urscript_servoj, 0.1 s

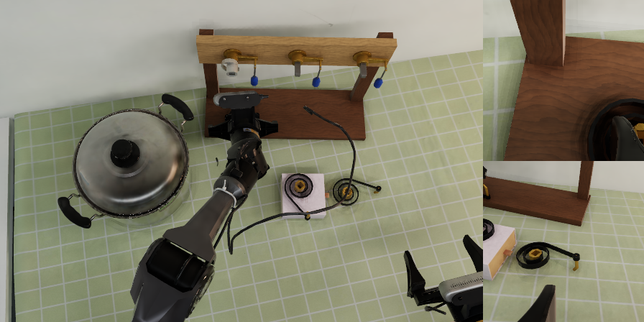R joints 7 -1 1 -6 23 2, 172 -289 153, 94 5 -34, 9 -99 8, 100. L joints -38 137 -106 54 31 -70, 536 6 38, 71 -5 -70, -8 -100 -1, 20. Camera 95 74 987, 33 -5 -94, -15 -99 0
servoj([0.1152, -0.0206, 0.0111, -0.1060, 0.4089, 0.0414]) # right
rq_move(0) # right
servoj([-0.6692, 2.3938, -1.8560, 0.9482, 0.5403, -1.2254]) # left
rq_move(205) # left

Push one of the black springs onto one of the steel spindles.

servoj([-0.6823, 2.3261, -1.8078, 0.9498, 0.5138, -1.1445]) # left
rq_move(255) # left
